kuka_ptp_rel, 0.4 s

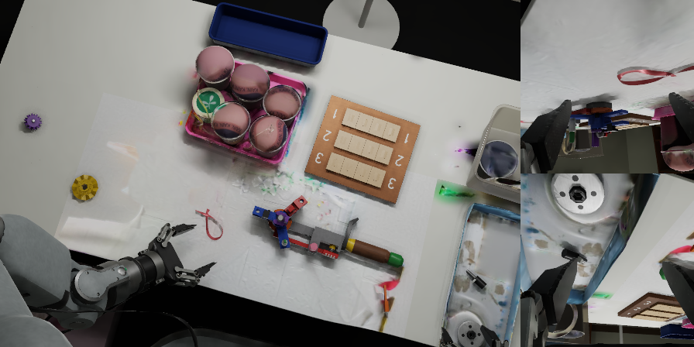R joints -46 11 -64 109 -112 -10 -26, 223 -327 90, 51 17 -84, -30 95 1, 73. L joints 12 -42 116 -88 122 37 30, 255 188 40, 54 -55 -65, 71 70 0, 79. Camera 142 42 1317, 22 6 -97, 26 -97 0

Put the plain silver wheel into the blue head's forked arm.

R: PTP_REL {A1 -3.55, A2 4.28, A3 -0.09, A4 -3.94, A5 10.32, A6 -8.22, A7 -6.52}
R: GRIP(73.6)
L: PTP_REL {A1 2.60, A2 2.38, A3 -5.04, A4 -0.04, A5 1.76, A6 -2.42, A7 -2.03}
L: GRIP(80.2)
